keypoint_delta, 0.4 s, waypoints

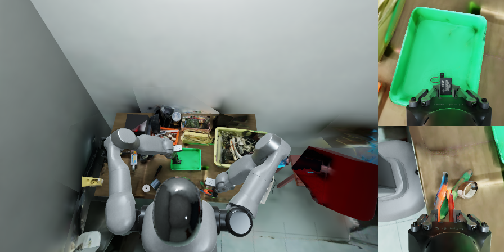R 177 1417 316, -11 99 4, 26 -1 96, 31. L -53 1455 546, 25 97 4, 16 0 -99, 25. Camera 1475, 1 86 50, 100 -2 0

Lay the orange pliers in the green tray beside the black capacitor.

R501485500503500511496501485 L500500500498500514502500486
